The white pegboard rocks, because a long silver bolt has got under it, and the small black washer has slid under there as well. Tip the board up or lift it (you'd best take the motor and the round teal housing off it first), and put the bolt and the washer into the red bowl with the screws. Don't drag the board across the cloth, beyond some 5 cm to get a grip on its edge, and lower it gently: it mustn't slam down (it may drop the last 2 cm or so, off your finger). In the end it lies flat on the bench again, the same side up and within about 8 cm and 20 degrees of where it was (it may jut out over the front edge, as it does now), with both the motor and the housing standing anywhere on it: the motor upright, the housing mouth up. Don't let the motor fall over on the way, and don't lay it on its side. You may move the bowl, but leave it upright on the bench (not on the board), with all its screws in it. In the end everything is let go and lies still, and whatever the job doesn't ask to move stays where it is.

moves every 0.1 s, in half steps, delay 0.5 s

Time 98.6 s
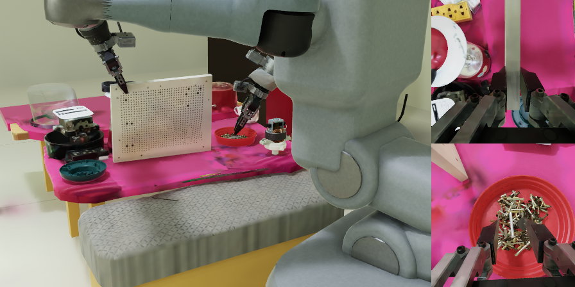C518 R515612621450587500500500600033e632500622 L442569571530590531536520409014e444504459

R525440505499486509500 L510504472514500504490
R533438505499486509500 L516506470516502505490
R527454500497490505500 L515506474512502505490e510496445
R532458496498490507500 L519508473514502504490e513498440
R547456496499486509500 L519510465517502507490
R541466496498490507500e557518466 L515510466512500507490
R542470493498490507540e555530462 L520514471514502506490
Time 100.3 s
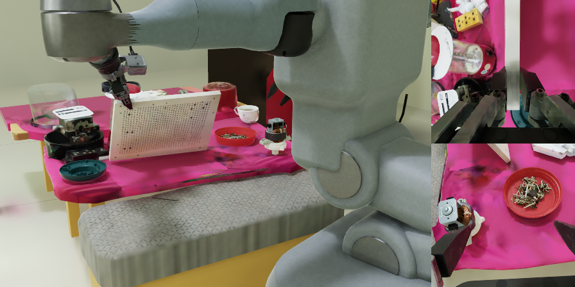C518 R543589618441578479469502595098e670521596 L448575553517576562530556423014e457512419

R526504461499492502500 L519526473514500504490
R513500469499494504500 L524528476515502502490
R516502464499492504500 L522538470523502508490
R513504475e509494483 L523556458525498507490
R501500491e504486499 L526554463530500508490
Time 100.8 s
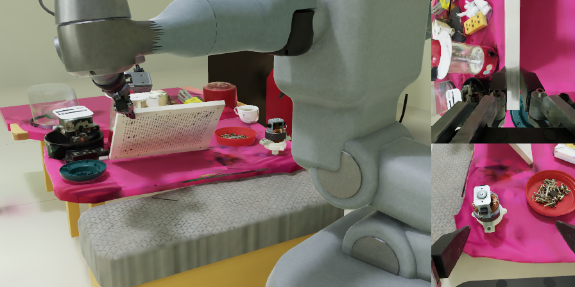C518 R555588607438573470457500590099e678528584 L450581546511564576525572435014e467514406

L525560465530502508490
L519566467528500508490
L514570471515500508490
L517572472505502509490
L515572474499504511490
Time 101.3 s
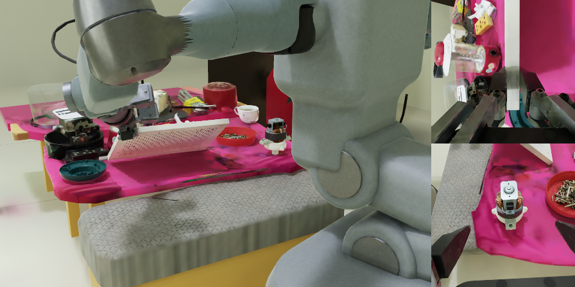C518 R558589601438571467453500588099e681530578 L454589539507547588517586452014e475514398

L515574474496502507490
L513560479495502506485
L511552482495502504484
L510546484497502505483
L510542486497502503483
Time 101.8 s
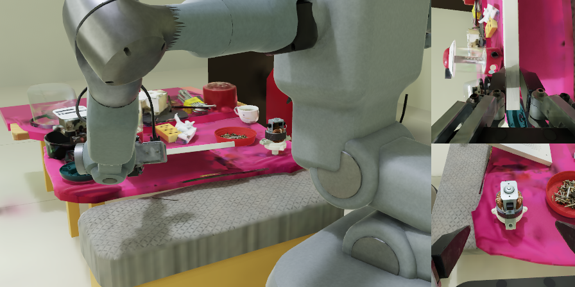C518 R558589601438571467453500588099e681529578 L456601535504533594508594467015e472514400

L510540486494502502490
L509528487
L509528489496502501490
L509530489
L509532487497502503490
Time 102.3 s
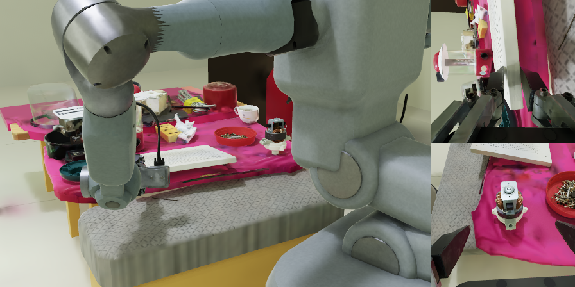C518 R557588601438571467453500588099e681529578 L457611532503532595502595468019e467516405

Re501488502 L509532487e499512502
Re501488502 L509528487496502499521e502510499
L507522489496500499520
L504512493496500501517
L504502499498502501505
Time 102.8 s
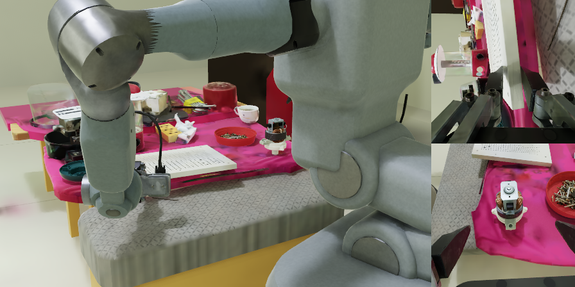C518 R557588601438571467453500588099e681529578 L457614532503532595500595468020e465517407

L508504498
L505504496
L503504497
L503504497
L501502498
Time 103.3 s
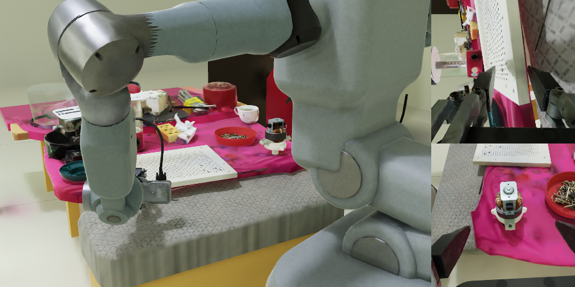C518 R557588601438571467453500588099e681528579 L457618531503533594499594467039e465518408

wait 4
L499498471
L499496444
L487482429496494493500
L478468427494490487500
L471452459489482478500
L471452488482474468500
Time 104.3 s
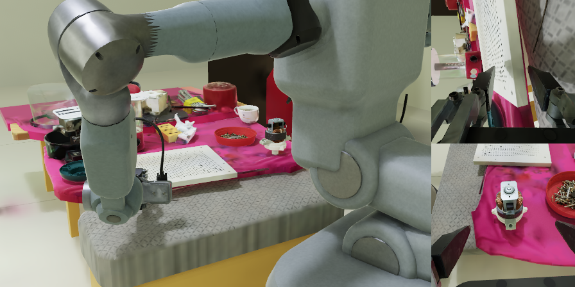C518 R557588601438571467453500588099e681528579 L458618530504534594499594466039e466517406

L477440513483474465500
L477442520485476465500
L473448527485476465519e516486491
L467456529483476465519e500494500
L464468534481478466512
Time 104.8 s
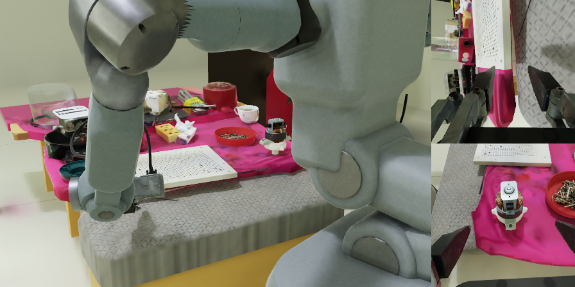C518 R557588601438571467453500588099e681528579 L454613514499543591516589458039e478509396

L459474538481476466500
L452478548481476466500
L444484551481476466500
L442488556481474466500
L439494554481474466500
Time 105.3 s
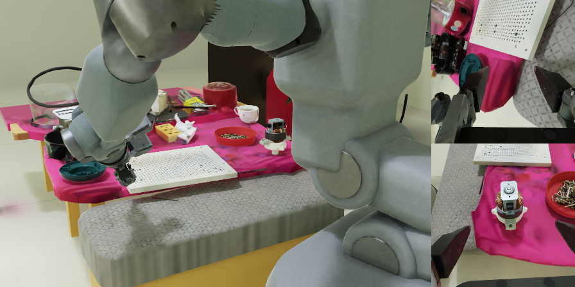C518 R557588601438571467453500588099e681528579 L447603517496559580556568453056e484506392

L441496554481474466500
L438498550481472466500
L443496547484474467500
L448498541485476471500
L463496524491486486500
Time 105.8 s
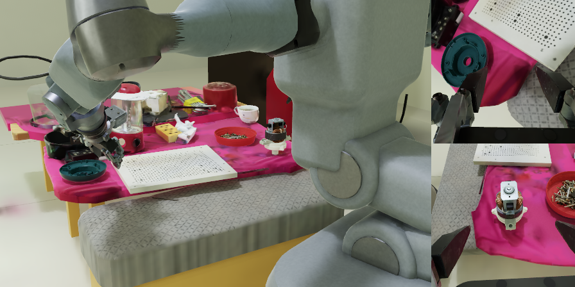C518 R557588601438571467453500588099e681528579 L436602530504576565587529460057e469514403

L480494510e493512512
L492496502e500510500
hold
hold
hold
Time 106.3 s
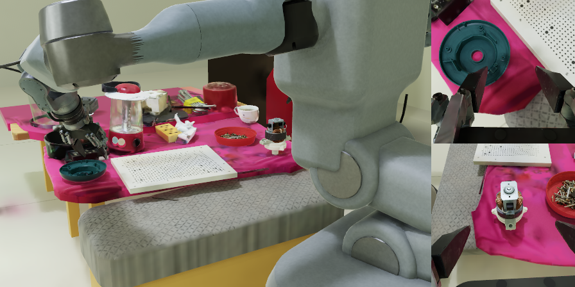C518 R557588601438571467453500588099e681528579 L426602539513582555597501475057e457520419

hold
hold
hold
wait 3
R483516491500500500488 L503518510500500500489
R466534483501500502488 L503534522500500500489
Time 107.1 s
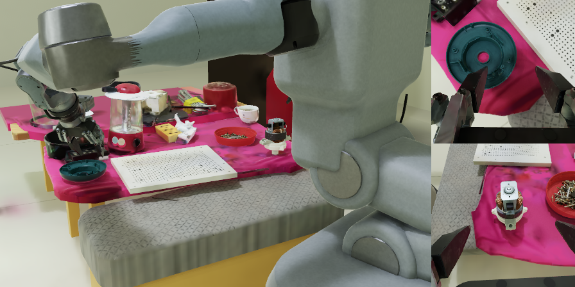C518 R557588601438571467453500588099e681528579 L424602540513582555597501476057e456522420

R455552468498498501492 L507548529499500498492
R449560463 L507556531
R456556465 L506552527
R464550471e459454563 L506544521
R475538480e465462550 L502530514
R487532485 L503524510
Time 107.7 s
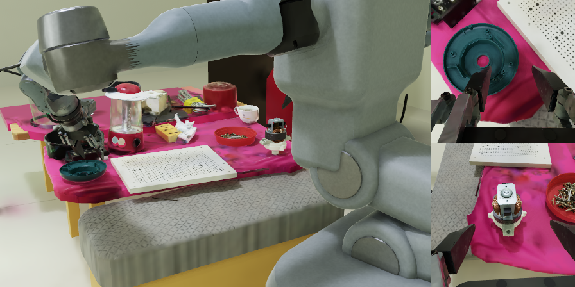C518 R552593600437571468454499589089e679526583 L425606543513582555597501476048e455523423

R496518493499500498460 L501512504500500500460
R501508498499500498460 L500506500500500500460
R502504501500500500460 L498502501500500500465
R502504501500500500460 L500502500500500500479
R502504501500500500460 L500502500500500500479
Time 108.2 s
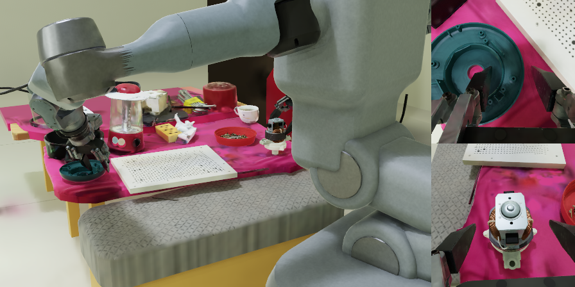C518 R542604593437570467453499588088e671517596 L426616549513582555597500477047e452527429

R502504501499500498460 L500502500500500500479
R502504501499500498460
R502490501 L500488500
R502476501 L502476499
R496456499 L507456502
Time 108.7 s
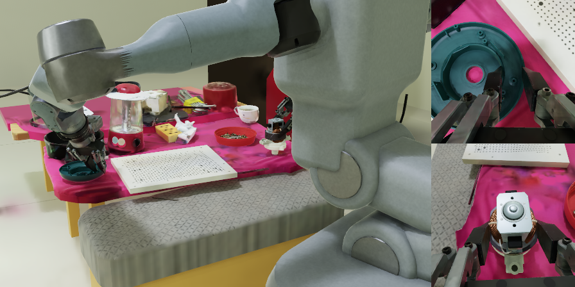C518 R541605593437570467453499588051e669516598 L426617550513582555597500477022e452528430

R482438495 L508442506
R473440494 L514440512
R470448492 L519448513
R481468493 L515470508
R491482497 L503484503
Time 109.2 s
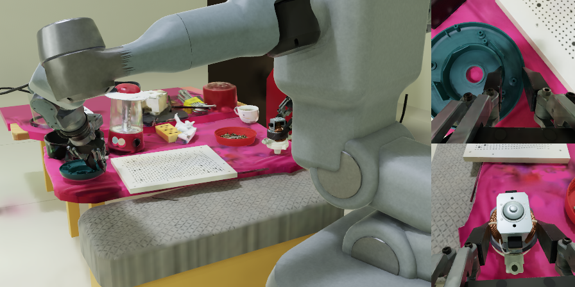C518 R543604593439572467453501588051e670516597 L427615549514583554597499477022e452527429

R495492497 L498492499
R496492499 L498494501
R494490500 L498494501
R494490500 L498492501
R496492499 L498494501
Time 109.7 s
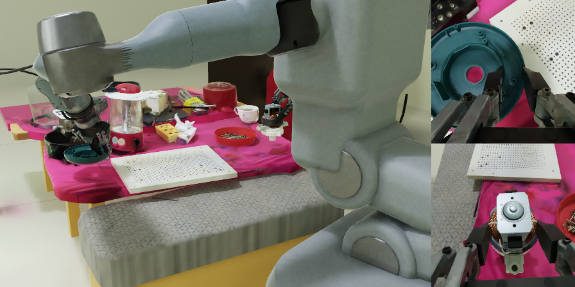C518 R539595592438571467453500588051e670517597 L430605551514583555597500476022e452525428

R498496499 L501496502
hold
hold
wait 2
R477500492 L521498508
R454498487 L543498516
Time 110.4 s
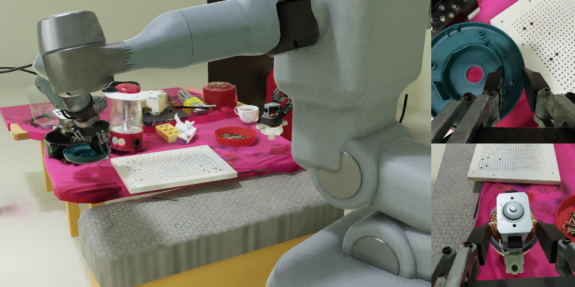C518 R538594592438571467453500588051e670517598 L430605551513582555597500477022e452525427

R433502479 L571498526
R421504474 L587502530
R417506473 L598500535
R416506478 L600500534
R412502479e401488551 L593504532
R411502481e404504542 L590512529
R408502480 L565528520
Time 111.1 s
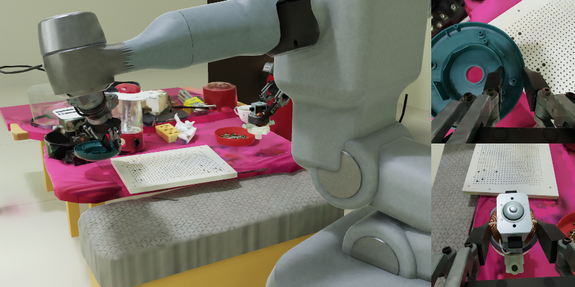C518 R526592589437570467453500588051e659510607 L438604555512582555598500478022e452525428

R406502481 L545542511
R411506483 L520544502e491492519
R416512486 L514538498e491484517
R438528494e435530512 L498524499
R458540500e456540507 L498516501
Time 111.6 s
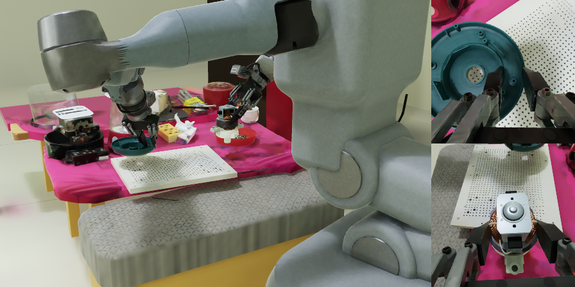C518 R501592581438571466452501588051e630502622 L461605563513582556597500477022e450524433

R481542506 L499510502
R492534507 L500508500e495482510
R496522507 L500506500e493478511
R500518506 L498504499
R500510506502502501534 L498504501499502502521
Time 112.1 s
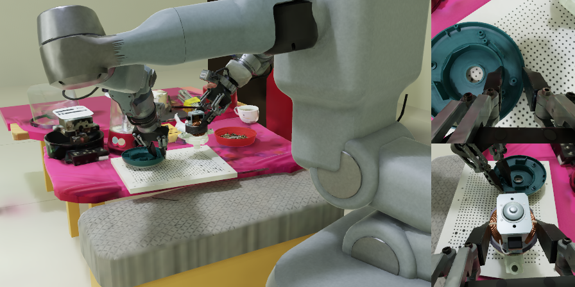C518 R484596576438571466452500588051e610504627 L464612564514582555597500477022e449523436

R500508506502502499534 L500504500498500501521
R504510505501500498529 L501502502500500500517
R506512505501500498511 L498502501500500500505e497484505
R504512507 Le497484505
R505512509
